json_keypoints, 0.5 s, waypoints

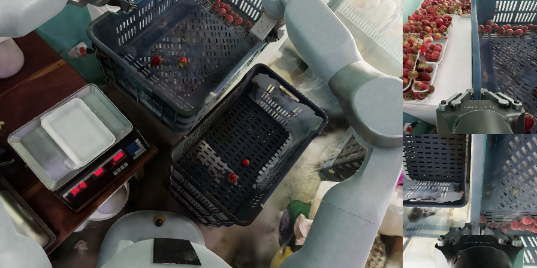R 741 -253 325, 35 -24 -91, 56 83 0, 12. L 766 182 324, 53 -36 -77, -56 -83 1, 12. Camera 140 45 989, 33 -15 -93, 8 -98 19
{"right": {"points": [699.3, -224.4, 433.4, 732.1, -266.3, 324.6, 750.1, -239.7, 324.6]}, "left": {"points": [702.0, 225.9, 416.0, 756.7, 168.8, 324.2, 774.7, 195.4, 324.0]}}

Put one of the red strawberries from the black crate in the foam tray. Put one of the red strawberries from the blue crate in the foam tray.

{"right": {"points": [700.3, -227.4, 469.6, 722.3, -284.6, 360.5, 762.4, -226.3, 361.0]}, "left": {"points": [702.9, 227.8, 433.9, 747.8, 155.9, 342.1, 786.4, 213.7, 342.1]}}
